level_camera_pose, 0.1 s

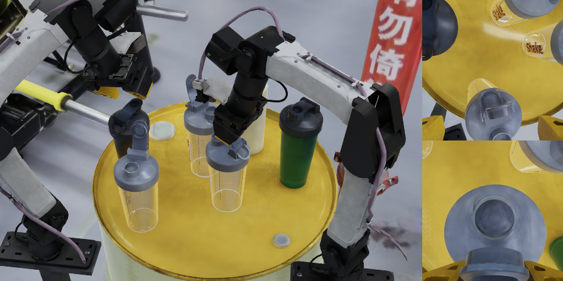R 42 820 890, -21 97 14, 55 0 83, 32. L -162 733 911, 33 92 20, 90 -24 -36, 59. Camera 1043, 0 69 73, 100 0 0
R511705472479597514555500583032 L459683478533592520590476464059

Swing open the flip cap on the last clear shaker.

R513708471472594518555501583026 L459683478533592520590476464060
